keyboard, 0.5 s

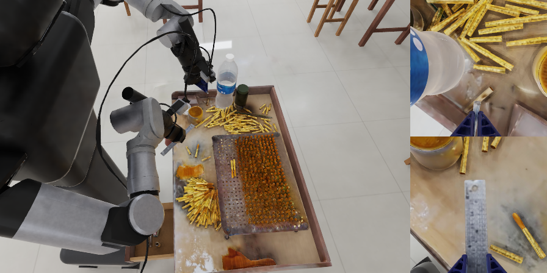R -87 742 466, 33 85 40, 77 0 -64, 17. L 5 726 675, 37 92 -15, -78 22 -59, 5. Camera 825, 0 85 53, 100 0 0

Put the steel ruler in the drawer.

R> d1 r7 s2 x9 L> x5
